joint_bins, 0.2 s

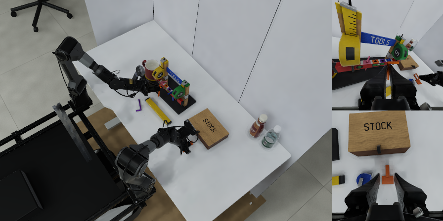R joints 22 76 -31 -30 26 50, 274 -262 54, 50 -6 -86, -11 -99 0, 36. L joints -55 86 -39 -47 -32 11, 308 25 147, 81 -48 -34, -34 -86 39, 5. Camera -151 -672 1291, 31 42 -85, 81 -59 0

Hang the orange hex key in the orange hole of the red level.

128 128 128 128 128 128 93 128 129 128 128 126 130 0
